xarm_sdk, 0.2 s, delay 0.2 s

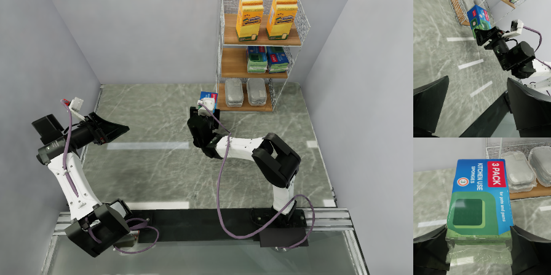R 412 -16 169, 98 -13 -15, -13 -99 1, 65. L 247 283 310, 71 -68 -18, -39 -59 71, 84. Camera -173 4 951, 51 -2 -86, -2 -100 1
right.set_servo_cartesian([411.8, -16.5, 168.8, 176.2, -81.2, -3.9])
right.set_gripper_position(657)
left.set_servo_cartesian([246.7, 282.6, 309.9, 103.9, -43.2, 36.5])
left.set_gripper_position(840)

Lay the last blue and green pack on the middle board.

right.set_servo_cartesian([393.3, -74.2, 264.3, 176.2, -84.9, 2.8])
right.set_gripper_position(506)
left.set_servo_cartesian([246.7, 282.5, 310.0, 103.8, -43.1, 36.5])
left.set_gripper_position(847)
